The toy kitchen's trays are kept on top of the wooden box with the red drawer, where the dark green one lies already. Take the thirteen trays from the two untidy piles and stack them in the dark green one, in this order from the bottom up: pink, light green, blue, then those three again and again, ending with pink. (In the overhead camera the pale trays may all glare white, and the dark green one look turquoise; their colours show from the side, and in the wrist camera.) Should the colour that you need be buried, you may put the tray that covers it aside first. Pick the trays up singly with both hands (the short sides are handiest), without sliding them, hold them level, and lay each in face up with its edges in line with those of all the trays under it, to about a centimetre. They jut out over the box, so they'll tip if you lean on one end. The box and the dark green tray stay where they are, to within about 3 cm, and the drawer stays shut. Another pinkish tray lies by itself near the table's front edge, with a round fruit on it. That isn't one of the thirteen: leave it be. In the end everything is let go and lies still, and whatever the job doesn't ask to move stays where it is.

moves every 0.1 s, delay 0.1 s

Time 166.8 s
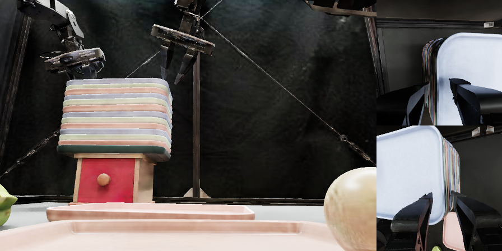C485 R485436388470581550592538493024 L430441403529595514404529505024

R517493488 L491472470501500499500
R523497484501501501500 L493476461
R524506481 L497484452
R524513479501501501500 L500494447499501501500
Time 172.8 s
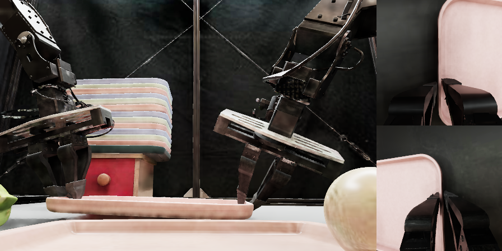C485 R516505337473579555589542484005 L461504335529595508405528514005

R494443504 L496447502
R491436503 L492441501
R489431503500500502496 L490437501500497500496
R487428503 L488433501
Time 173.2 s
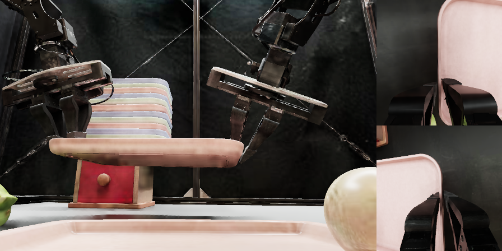C485 R514487338473579555590541485005 L459487335528596508405527513005

R485426503 L487431501
R484425505500500503496 L485430502499498499496
R483424507500499503497 L484430505
R482425512500499503497 L483432508499497499496
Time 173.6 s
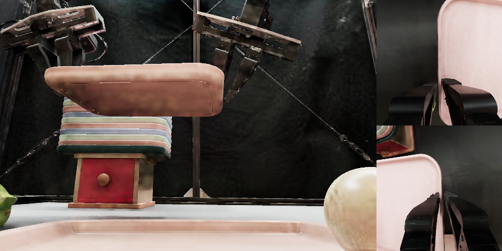C485 R508465339473579555591540487005 L453464335528596508404527511005

R482427515500499503497 L483434512500497499496
R481431520500500503497 L482439518
R480437524500500503497 L481444522500498500496
R480446532500500504497 L481452530
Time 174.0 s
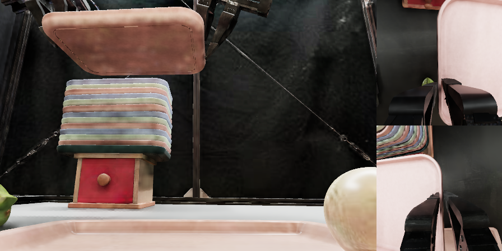C485 R502443344472579554591540489005 L447443339528596508404527509005

R481453539500500503497 L481459535499497499496
R481464546500500503497 L481471543499497499496
R481472551500499503497 L482479548499497499496
R483481557500499503497 L483488554499497499496
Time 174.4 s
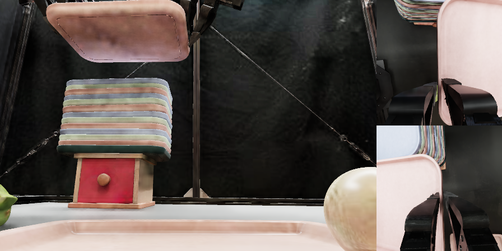C485 R495432358471579554591540490005 L440431352528596508404527508005

R484486560501500503497 L484494557500497499496
R484493561501500504497 L485500558
R485496560501500504497 L486503558500497498496
R488498559501500504497 L488507555500498498496
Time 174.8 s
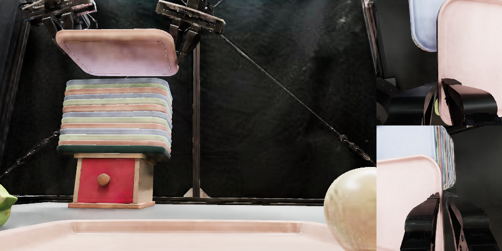C485 R489432378470580553591540491005 L434431371527596508404526506005

R489499554501500504497 L489509551500498498496
R492499546502500504497 L491509543501498498496
R493498539502500504497 L494508536501498498496
R497493524502500504497 L497502523502498498496
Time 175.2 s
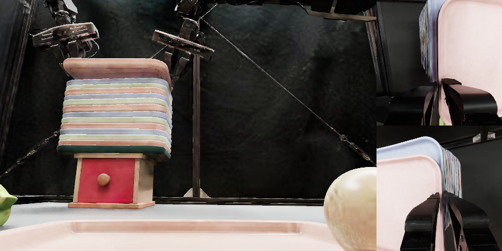C485 R485437395470580552592539492005 L430436387527596508404527505005

R499488513502501504497 L499497512
R500484505502501504497 L500494505
R500484503502501504497 L500493504
R501484503502501504497 L500493504
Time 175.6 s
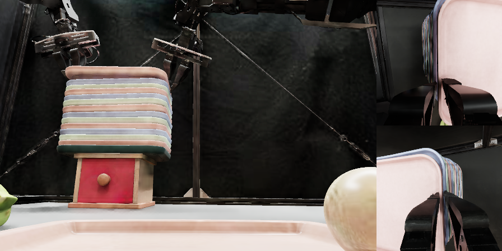C485 R484439399470580552592539493005 L430438390527596508404527504005

R501484503501501504497 L500493504
R501486502501501504497 L500494504
R501489501501501503497 L500497502
R501491500 L500498501
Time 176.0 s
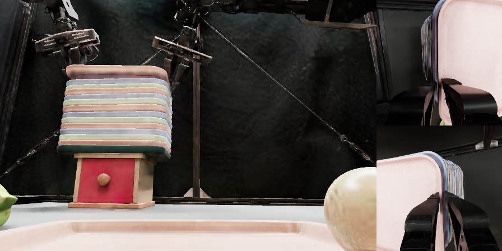C485 R484437400469579552591541493005 L430436391528596509404528504005

R501492499
R501492500
R501493500
R501494499
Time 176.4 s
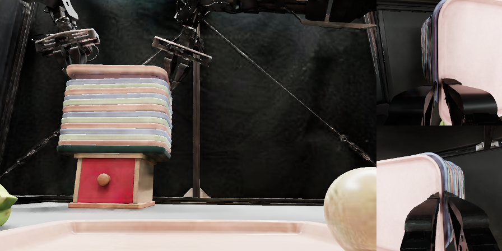C485 R484437400469579553591541493005 L430436391528595510404528504005

R500495499
R501496500
R500497500
R500498500
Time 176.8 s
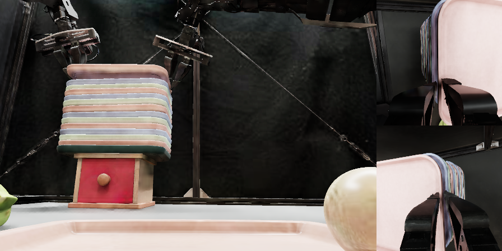C485 R484436400468579553591542492005 L430436391529595510404529504005

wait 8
R500502500 L500505501500501499497
R501505501500501498496 L500511502
R501509502 L500513503500501498496
R500513501500501497496 L500514502
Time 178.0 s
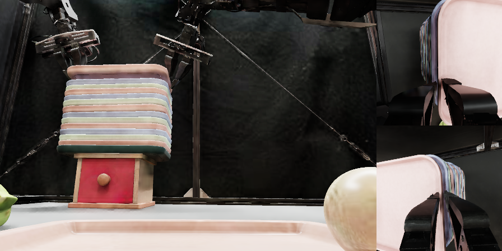C485 R484435400468578554590542492006 L430437392530595510405529504005

R499513501 L498510501
R499512501 L498506500
R499512500500500497514 L498504499499501500514
R499512500500500497509 L498504499499501500509
